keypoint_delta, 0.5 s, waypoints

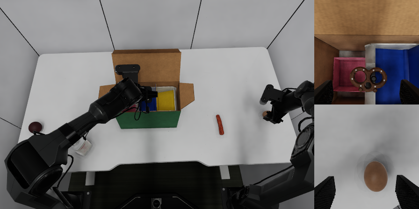R 460 781 337, -3 99 16, 53 -12 84, 68. L -79 671 349, -3 90 43, 100 1 4, 73. Camera 880, 0 91 42, 100 0 0

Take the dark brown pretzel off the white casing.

R531512515511499479504503494 L500500500504500500495500500
